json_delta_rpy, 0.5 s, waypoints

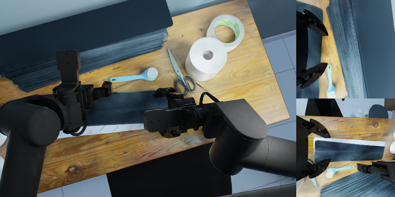R 263 -5 15, 25 37 -90, 97 -17 20, 86. L 400 179 15, 41 -10 -91, -21 -98 1, 105. Camera 178 52 875, 15 -4 -99, -28 -96 0

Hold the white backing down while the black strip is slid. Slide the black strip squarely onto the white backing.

{"right": {"position": {"x": -0.4, "y": -1.7, "z": -2.0}, "rotation": {"roll": -0.3, "pitch": 0.1, "yaw": 0.0}, "grip": 0.81}, "left": {"position": {"x": -2.0, "y": -3.5, "z": -17.0}, "rotation": {"roll": -0.3, "pitch": -0.3, "yaw": -1.8}}}
